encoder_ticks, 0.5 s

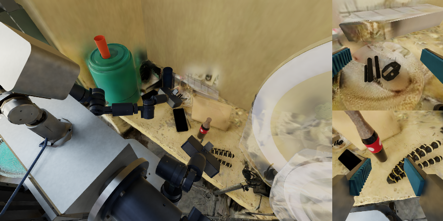R joints 93 -117 45 135 -46 -105 -159, 346 -285 752, 72 4 -69, -13 -97 -20, 46. L joints -118 -109 -52 45 -132 30 -60, 632 33 611, 85 -22 -48, -25 -97 -1, 91. Camera 38 -279 1427, 43 33 -84, 60 -80 0
3103,716,2564,3580,1528,849,243,46,708,812,1454,2565,546,2387,1361,91

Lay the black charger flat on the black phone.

3103,716,2564,3580,1528,849,243,45,712,734,1429,2640,527,2624,1566,92
